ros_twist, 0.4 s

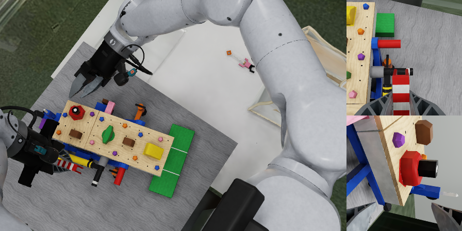R 482 -82 251, 19 91 -37, 8 36 93, 52. L 378 68 324, -51 -11 -85, -26 97 3, 15. Camera 124 22 1240, 13 -19 -97, -83 -56 0

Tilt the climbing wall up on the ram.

right_twist: {linear: {x: 0.000, y: 0.000, z: 0.000}, angular: {x: 0.00, y: 0.00, z: 0.00}}
right_gripper: {position: 0.052}
left_twist: {linear: {x: 0.002, y: -0.003, z: 0.001}, angular: {x: 0.00, y: 0.00, z: 0.00}}
left_gripper: {position: 0.000}
